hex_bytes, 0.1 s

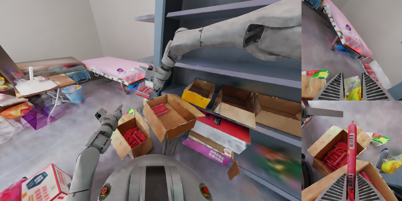R -2 375 559, -34 93 14, 14 -10 98, 15. L -235 454 547, -3 23 97, 65 -74 20, 39. Base. Camera 987, 0 58 81, 100 0 0

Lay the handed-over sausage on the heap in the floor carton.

8907F48707DE84784FEE681381A7FF800800800AAB800800800
